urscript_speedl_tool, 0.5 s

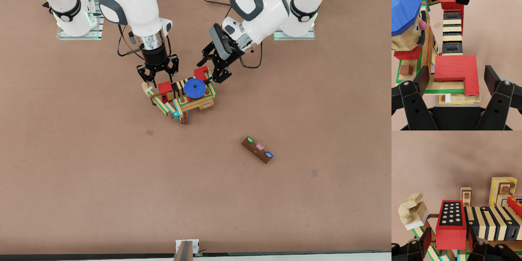R -104 834 463, 11 97 -23, 94 -2 34, 56. L 38 846 504, -67 70 -25, -33 2 94, 76. Camera 1050, 1 95 32, 100 -2 0

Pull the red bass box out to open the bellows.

speedl(in_tool([0.000, 0.000, 0.008, 0.00, 0.00, 0.00]), a=5) # right
rq_move(93) # right
speedl(in_tool([0.000, -0.001, 0.007, 0.00, 0.00, 0.00]), a=5) # left
rq_move(36) # left
